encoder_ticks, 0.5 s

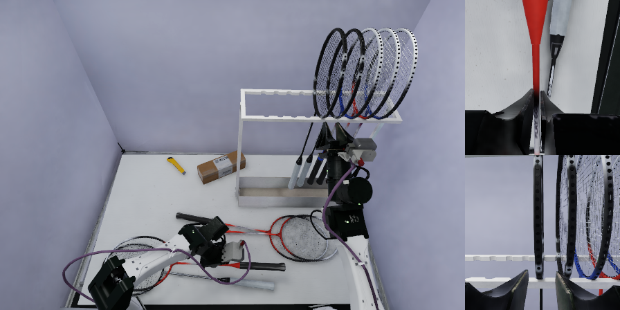R joints 9 76 97 10 7 -3, 389 -266 617, 85 1 53, 3 -100 -2, 29. L joints -50 90 66 -48 20 39, 180 44 99, -6 -46 -89, -100 1 6, 7. Camera -124 -2 1129, 62 0 -78, 2 -100 2
2150,2916,3155,2159,2126,2016,29,1482,3076,2794,1498,2279,2489,7

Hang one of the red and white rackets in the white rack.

2179,2830,3073,2213,2127,1988,37,1514,3095,2945,1452,2355,2482,0
